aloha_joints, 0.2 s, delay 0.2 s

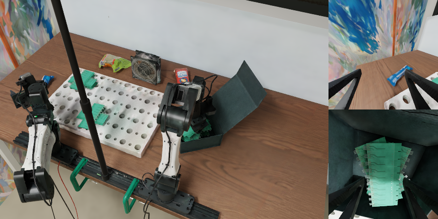R joints 5 101 62 -41 4 43, 337 -234 65, 18 -5 -98, -62 -78 -7, 82. L joints 32 1 3 -7 -37 0, 121 445 207, 36 93 -6, 93 -36 -6, 91. Camera -445 -429 1050, 61 26 -75, 40 -92 1
[0.565, 0.021, 0.055, -0.125, -0.644, 0.009, 1.00, 0.091, 1.755, 1.080, -0.722, 0.063, 0.757, 0.90]

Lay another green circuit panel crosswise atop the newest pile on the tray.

[0.565, 0.021, 0.055, -0.125, -0.644, 0.009, 1.00, 0.087, 1.758, 1.074, -0.717, 0.062, 0.756, 0.85]
